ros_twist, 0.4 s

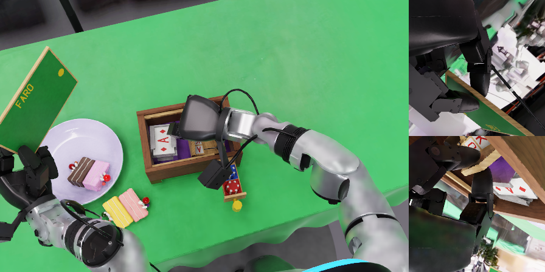R 375 -19 71, 39 6 -92, 32 93 19, 7, tips 16 75 128, 16 90 123, -32 41 64. L 382 269 221, 45 -51 73, -76 -65 0, 4, tips 7 -79 119, 8 -90 126, -39 -44 57. Camera 72 59 771, 38 -13 -92, -34 -94 0

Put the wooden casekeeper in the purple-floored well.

right_twist: {linear: {x: -0.001, y: 0.001, z: 0.000}, angular: {x: -0.01, y: 0.00, z: 0.01}}
right_gripper: {position: 0.028}
right_thumb: {thumb_x: -0.002, thumb_y: -0.012, thumb_z: 0.004}
right_index: {index_x: -0.002, index_y: 0.008, index_z: 0.003}
right_middle: {middle_x: 0.000, middle_y: 0.000, middle_z: 0.000}
left_twist: {linear: {x: 0.000, y: 0.000, z: 0.000}, angular: {x: 0.00, y: 0.00, z: 0.00}}
left_gripper: {position: 0.000}
left_thumb: {thumb_x: 0.000, thumb_y: 0.000, thumb_z: 0.000}
left_index: {index_x: 0.000, index_y: 0.000, index_z: 0.000}
left_middle: {middle_x: 0.000, middle_y: 0.000, middle_z: 0.000}
